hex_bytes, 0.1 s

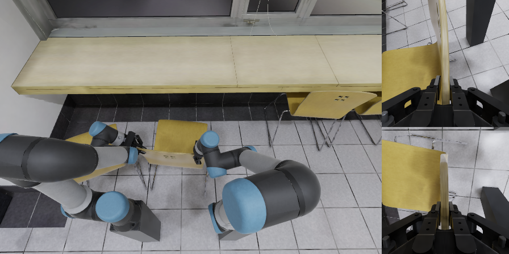R 19 1026 476, -21 96 18, 2 19 -98, 11. L -272 1029 510, 60 80 0, -25 19 -95, 12. Camera 1090, 0 84 54, 100 1 0

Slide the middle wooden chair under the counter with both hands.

8247E97FF800800800FFE8127DF817800800800FFF
